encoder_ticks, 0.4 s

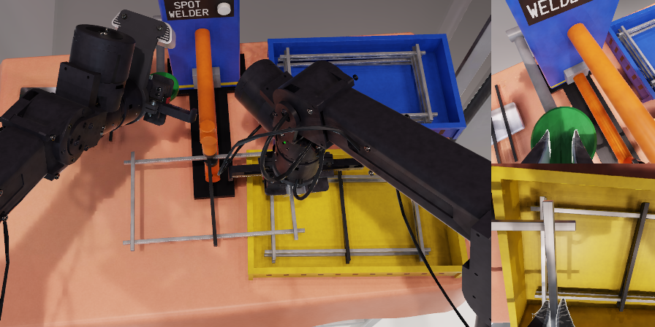R joints 36 109 87 -65 0 36, 299 -93 109, 0 0 -100, -1 -100 0, 5. L joints -27 98 77 -22 -2 -1, 432 82 189, 62 -31 -72, -45 -90 0, 16. Camera 1 -3 868, 41 -4 -91, -8 -100 1
2460,3287,3037,1308,2051,2452,5,1736,3166,2930,1795,2024,2040,16

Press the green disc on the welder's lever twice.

2460,3287,3037,1308,2051,2452,0,1738,3180,2887,1861,2030,2042,15
